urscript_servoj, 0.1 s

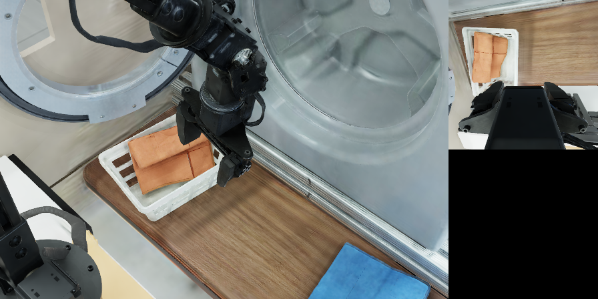R joints 1 -2 47 18 42 -6, 224 35 129, 2 17 -98, -11 -98 -18, 55. Camera -55 -248 582, 48 45 -75, 69 -73 0
servoj([0.0251, -0.0290, 0.8203, 0.3096, 0.7341, -0.1040])
rq_move(3)

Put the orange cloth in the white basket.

servoj([0.0056, -0.0462, 0.8175, 0.2953, 0.7555, -0.0752])
rq_move(1)
